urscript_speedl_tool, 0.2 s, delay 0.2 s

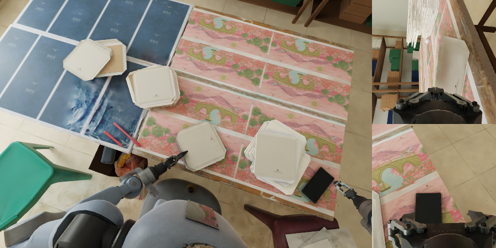R 687 868 -35, 30 91 30, 71 0 -70, 102. L 11 941 138, 81 19 55, -16 98 -11, 2. Camera 994, 1 96 29, 100 -1 0

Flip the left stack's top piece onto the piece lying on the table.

speedl(in_tool([0.000, 0.000, 0.000, 0.00, 0.00, 0.00]), a=5) # right
rq_move(0) # right
speedl(in_tool([-0.001, 0.008, 0.006, 0.00, 0.00, 0.00]), a=5) # left
rq_move(255) # left
